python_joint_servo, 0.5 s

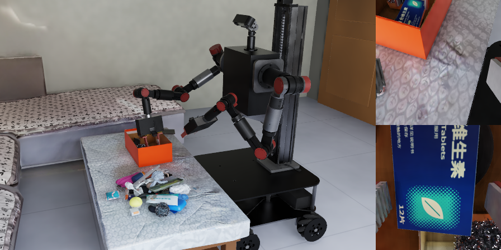R joints 152 -93 -104 -42 27 103 -88, 482 -153 62, -6 25 -97, 97 23 -1, 63. L joints -92 -101 140 -131 -9 95 14, 342 32 184, 28 -69 -67, -92 -38 1, 70. Camera 943 1677 869, -32 -88 -34, -94 34 0
right.servo_j([2.644, -1.623, -1.820, -0.735, 0.466, 1.798, -1.529])
right.gripper.move(0.063)
left.servo_j([-1.612, -1.771, 2.450, -2.282, -0.150, 1.657, 0.243])
left.gripper.move(0.070)

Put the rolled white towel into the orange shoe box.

right.servo_j([2.669, -1.634, -1.757, -0.784, 0.417, 1.883, -1.532])
right.gripper.move(0.070)
